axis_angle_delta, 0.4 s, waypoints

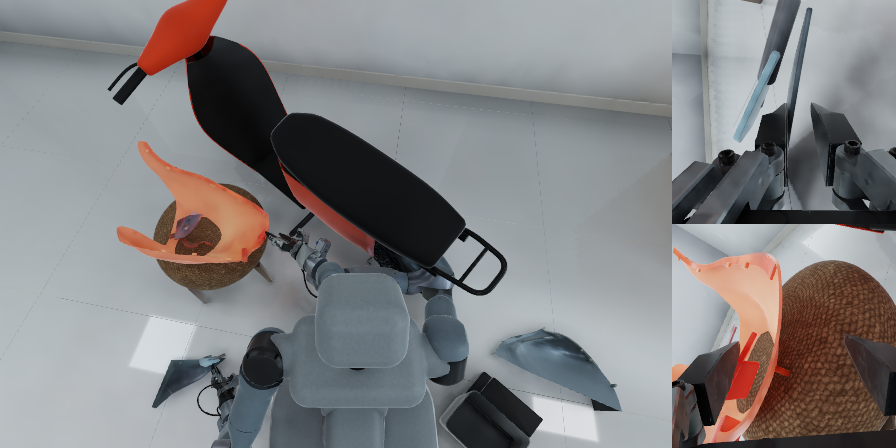R 449 279 473, 65 72 -25, 30 -54 -79, 70. L 38 575 50, 75 54 -37, -21 -33 -92, 15. Camera -104 29 1587, 47 2 -88, 0 -100 -2

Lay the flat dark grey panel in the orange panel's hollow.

right rotation: 0.00 -0.89 0.46 0.1; gripper: 7.0
left position: 2.5 0.4 15.1; rotation: 0.40 -0.32 -0.86 2.3; gripper: 0.0
